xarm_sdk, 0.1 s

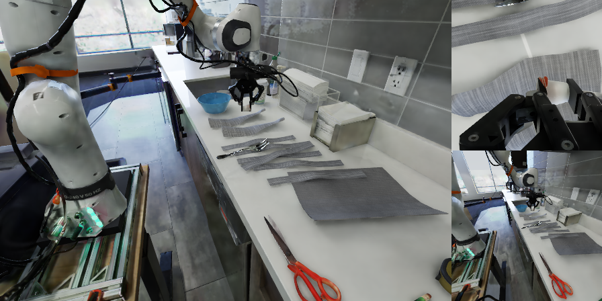R 527 261 130, 0 2 -100, -97 26 0, 28. Camera 275 -537 475, 16 82 -55, 97 -22 -4
arm.set_servo_cartesian([527.1, 261.3, 129.8, 179.7, 0.9, -104.8])
arm.set_gripper_position(274)

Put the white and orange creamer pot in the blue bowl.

arm.set_servo_cartesian([505.9, 344.2, 129.8, 179.9, -0.1, -116.7])
arm.set_gripper_position(0)
